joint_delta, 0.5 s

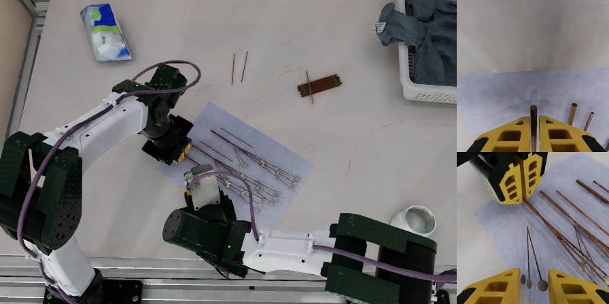R joints 76 112 59 2 41 41, 220 92 46, 76 29 -59, 33 -94 -4, 18. L joints -22 109 72 -50 11 -79, 311 144 29, -3 -19 -98, 84 -54 8, 3. Camera 0 -4 856, 35 5 -93, 3 -100 -4

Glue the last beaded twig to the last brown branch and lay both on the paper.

R501519476539493480482 L495511497474483496497
